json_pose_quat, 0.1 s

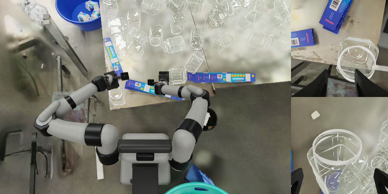R 493 -140 108, 59 -24 -77, 80 7 59, 88. L 400 181 259, 21 -21 -95, -96 -23 -17, 33. Camera -33 -3 1320, 31 0 -95, 0 -100 0
{"right": {"position": [0.493, -0.140, 0.108], "rotation": [0.310, 0.667, 0.664, 0.133], "gripper": 0.088}, "left": {"position": [0.400, 0.181, 0.259], "rotation": [0.013, 0.769, -0.621, 0.150], "gripper": 0.033}}

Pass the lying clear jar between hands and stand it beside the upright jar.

{"right": {"position": [0.506, -0.144, 0.086], "rotation": [0.305, 0.663, 0.669, 0.139], "gripper": 0.090}, "left": {"gripper": 0.034}}
